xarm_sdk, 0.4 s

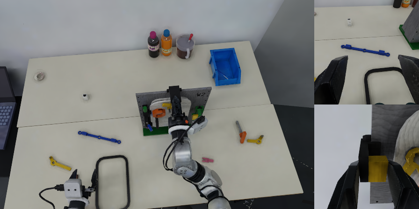R 423 -51 327, 100 0 -2, -2 -1 -100, 30. L 251 278 180, 94 -8 -33, -8 -100 1, 61. Camera 79 22 1017, 44 -2 -90, -8 -100 -2
right.set_servo_cartesian([422.6, -50.9, 326.7, -91.3, -0.4, -90.2])
right.set_gripper_position(305)
left.set_servo_cartesian([250.5, 277.9, 179.5, 179.1, -70.9, -3.8])
left.set_gripper_position(629)

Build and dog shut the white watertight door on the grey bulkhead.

right.set_servo_cartesian([424.5, -50.9, 322.5, -92.4, -0.4, -90.2])
right.set_gripper_position(180)
left.set_servo_cartesian([250.5, 277.9, 179.7, 179.0, -70.9, -3.7])
left.set_gripper_position(639)
